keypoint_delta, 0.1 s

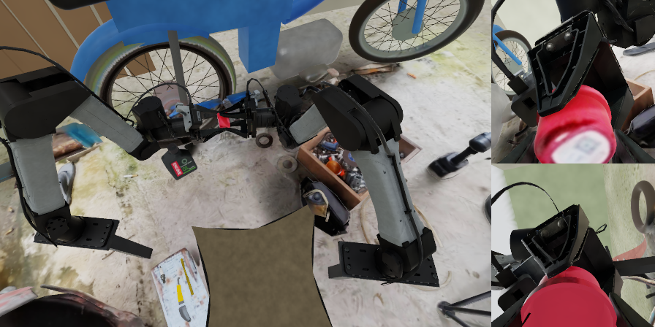R -87 507 432, -100 -3 -5, -2 99 -16, 49. L -106 512 432, 97 9 23, 18 36 -91, 49. Camera 1034, -5 87 49, 100 6 0

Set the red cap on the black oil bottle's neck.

R499500501500540497501458510 L505496502492484539507513463
